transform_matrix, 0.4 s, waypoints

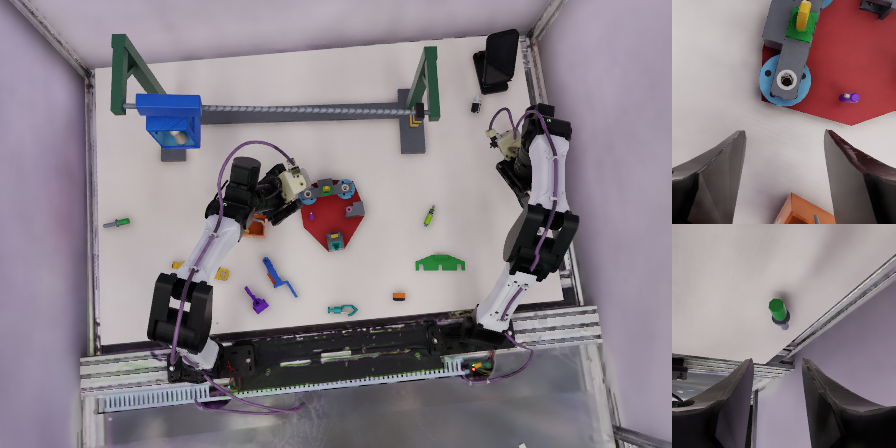R 305 -469 84, -23 -10 -97, 40 -92 0, 38. L 364 89 72, 26 -69 -68, -94 -34 -1, 57. Camera 40 21 1391, 19 -3 -98, -10 -99 1
right matrix: 0.889 0.397 -0.228 0.305 0.384 -0.918 -0.100 -0.469 -0.249 0.002 -0.969 0.084; gripper: 0.038
left matrix: 0.223 -0.940 0.257 0.364 -0.641 -0.340 -0.688 0.089 0.734 -0.012 -0.679 0.072; gripper: 0.057

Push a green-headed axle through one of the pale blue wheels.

right matrix: 0.840 0.444 -0.311 0.298 0.415 -0.896 -0.157 -0.477 -0.348 0.003 -0.937 0.085
left matrix: 0.220 -0.942 0.255 0.363 -0.644 -0.336 -0.687 0.089 0.733 -0.013 -0.680 0.071
